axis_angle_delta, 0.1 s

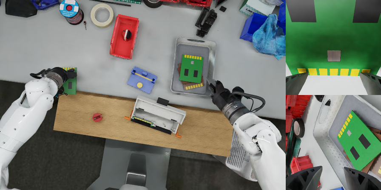R 560 -221 161, 62 45 -64, -52 -38 -77, 23. L 550 417 12, 50 6 -87, -14 99 -1, 60. Camera 419 25 1004, 6 1 -100, 15 -99 0

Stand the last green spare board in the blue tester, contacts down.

right position: 0.0 0.0 0.0; rotation: -0.82 0.45 -0.37 0.1; gripper: 2.4
left position: 0.6 0.3 1.3; rotation: -0.76 -0.28 0.58 0.3; gripper: 5.7
